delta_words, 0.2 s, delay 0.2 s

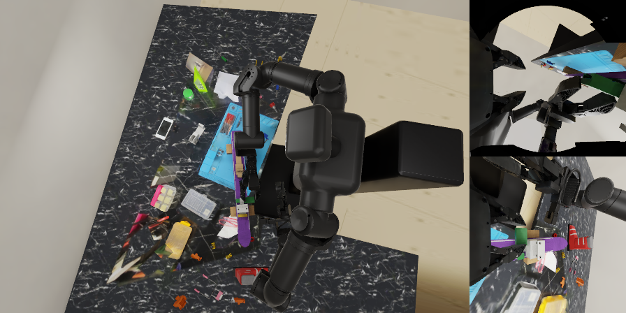R 73 1181 10, 4 70 -72, -100 -1 -7, 52. L 221 1134 87, -14 -4 99, -38 -92 -9, 62. Camera 1259, 0 98 19, 100 0 0

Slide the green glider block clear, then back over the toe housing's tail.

R left 8 tipaway 0 close 7 L right 0
